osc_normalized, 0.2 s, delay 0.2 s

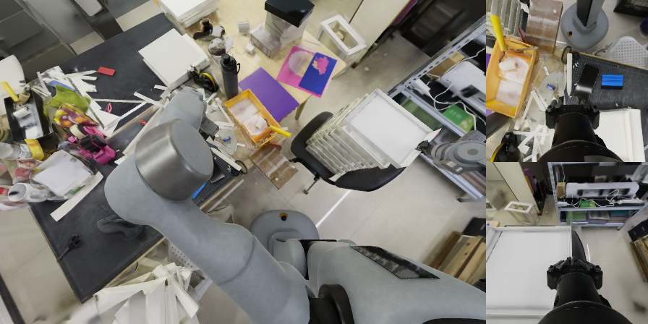R 463 -490 117, 36 -39 -85, -74 -68 0, 5. L 487 468 112, -3 -4 -100, -81 59 0, 40. Camera 200 311 872, 25 0 -97, 1 -100 0

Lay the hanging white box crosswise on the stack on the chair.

[0.000, 0.000, 0.000, 0.000, 0.000, -0.015, 0.91, -0.004, -0.007, -0.060, 0.000, 0.000, 0.000, 0.30]
